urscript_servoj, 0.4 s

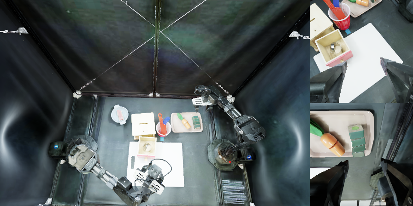R joints -63 -1 18 5 83 22, 258 -317 141, -20 -2 -98, 7 -100 0, 52. L joints -32 27 -39 46 99 -84, -130 -12 282, 61 -36 -70, -51 -86 -1, 56. Camera -214 10 1241, 43 -1 -90, 2 -100 2
servoj([-1.1023, -0.0137, 0.3102, 0.0853, 1.4411, 0.3909]) # right
rq_move(41) # right
servoj([-0.5640, 0.4703, -0.6799, 0.8002, 1.7245, -1.4672]) # left
rq_move(26) # left

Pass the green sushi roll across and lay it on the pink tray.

servoj([-1.1017, -0.0237, 0.2975, 0.0826, 1.4409, 0.3898]) # right
rq_move(38) # right
rq_move(28) # left
